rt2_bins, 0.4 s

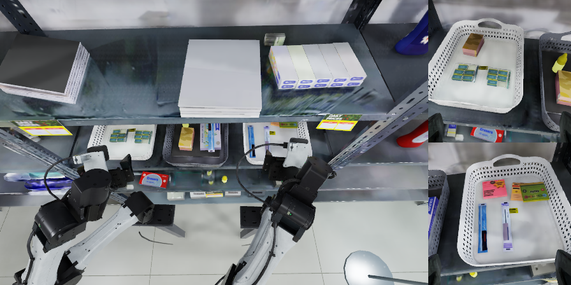R 155 -238 622, 86 0 -51, -3 -100 -5, 89. L 119 277 640, 89 11 -45, 15 -99 4, 89. Camera -125 -44 1241, 46 3 -89, 3 -100 -2

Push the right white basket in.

1 128 128 128 128 128 128 22 128 128 128 128 128 128 25
